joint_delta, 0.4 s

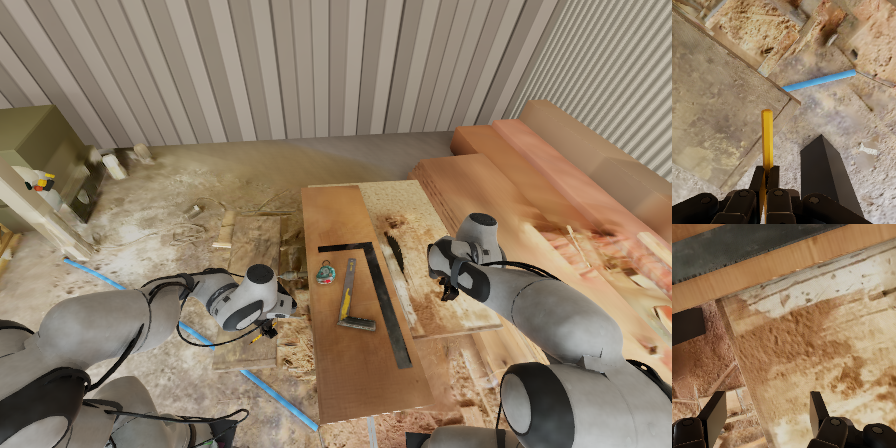R joints -2 -8 -1 -135 0 123 -88, 463 -413 237, -5 1 -100, 99 -11 -6, 61. L joints -43 -14 12 -156 11 135 3, 316 206 142, -5 13 -99, -69 -72 -5, 6. Camera -49 -44 1112, 68 2 -74, 6 -100 2

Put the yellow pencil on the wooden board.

R500500500500500500500501 L434648410673400431413494
